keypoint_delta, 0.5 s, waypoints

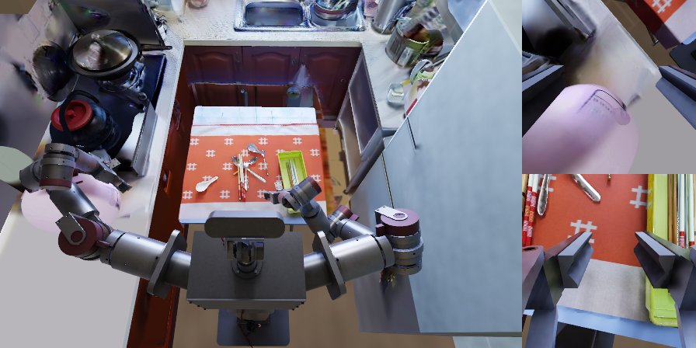R 72 1140 541, -9 86 51, 98 0 19, 41. L -511 947 502, -2 96 27, 72 20 -66, 82. Camera 1222, 1 87 49, 100 -1 0

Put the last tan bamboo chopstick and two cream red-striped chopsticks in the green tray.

R370514493484503486489502503
